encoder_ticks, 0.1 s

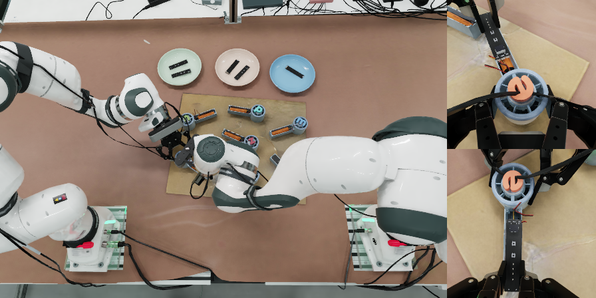R joints 85 32 -11 -109 4 149 17, 188 115 69, 10 14 -98, 82 -57 0, 19. L joints 26 38 -51 -137 -18 132 137, 249 209 38, -67 -41 -62, -52 86 0, 60. Camera -68 26 1037, 34 2 -94, -1 -100 -3
3014,2412,1921,805,2091,3739,2245,19,2345,2481,1466,488,1846,3549,3606,60

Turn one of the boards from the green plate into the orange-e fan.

3005,2451,1924,856,2097,3728,2240,0,2338,2495,1477,493,1852,3555,3609,19
